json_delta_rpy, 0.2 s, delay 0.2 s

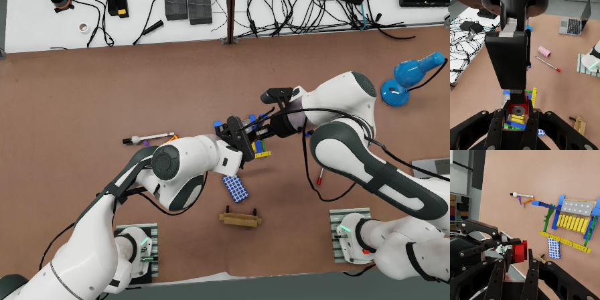R 372 -19 450, -14 60 -78, 26 -74 -62, 34. L 363 7 434, 22 -53 -82, -95 -30 -6, 37. Camera 237 72 1203, 14 -1 -99, -7 -100 0

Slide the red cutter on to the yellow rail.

{"right": {"position": {"x": 0.0, "y": 1.5, "z": 0.5}, "rotation": {"roll": 0.2, "pitch": 0.0, "yaw": -0.1}, "grip": 0.00}, "left": {"position": {"x": 0.2, "y": 0.2, "z": 0.0}, "grip": 0.00}}
